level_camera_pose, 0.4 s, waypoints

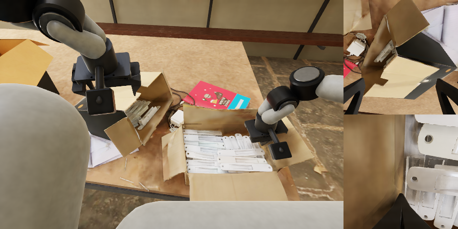R 304 473 334, 25 97 1, -97 25 -5, 0. L -137 256 324, -4 97 25, -99 0 -17, 89. Base. Camera 553, 0 71 70, 100 0 0
R576618334525597501403525495000 L466564331496597525401500483089 B500500500

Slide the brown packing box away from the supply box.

R576618334527596502404527496000
